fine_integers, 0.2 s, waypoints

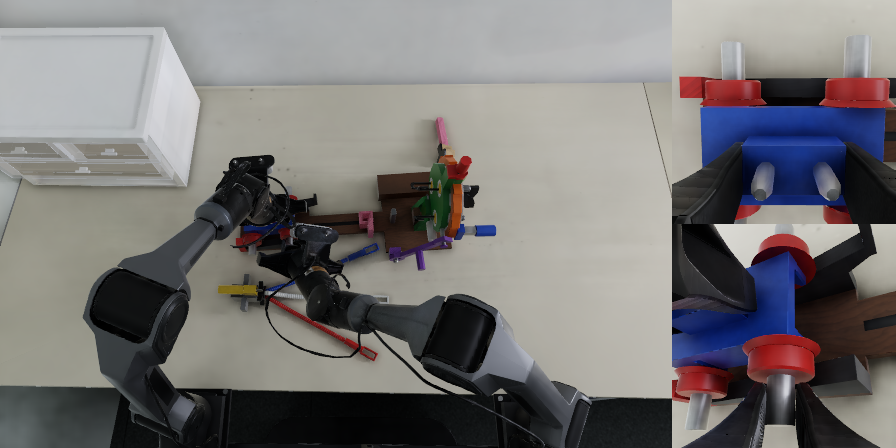R 312 139 60, 67 41 -62, 6 -86 -50, 15. L 369 184 88, 25 2 -97, 7 -100 0, 48. Camera -11 4 989, 37 5 -93, 2 -100 -4
31216,13943,5967,-24351,1832,-9706,1487,36928,18350,8759,-31077,-1115,-4000,4797

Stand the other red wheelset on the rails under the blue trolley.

31244,13935,5914,-24275,2036,-9741,2854,36919,18302,8642,-31012,-1153,-3919,5923
